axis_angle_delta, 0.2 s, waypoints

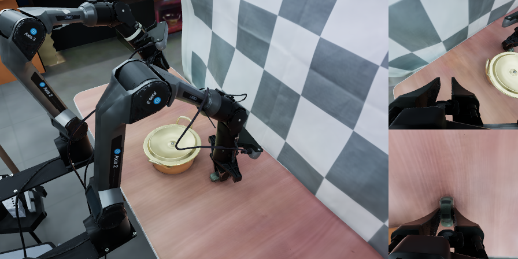R 322 -156 16, -3 0 -100, -18 -98 0, 26. L 330 185 185, 50 -21 -84, -53 -84 -11, 26. Camera -15 -541 645, 40 63 -67, 85 -53 0

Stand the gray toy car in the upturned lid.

right gripper: 0.0
left gripper: 2.7
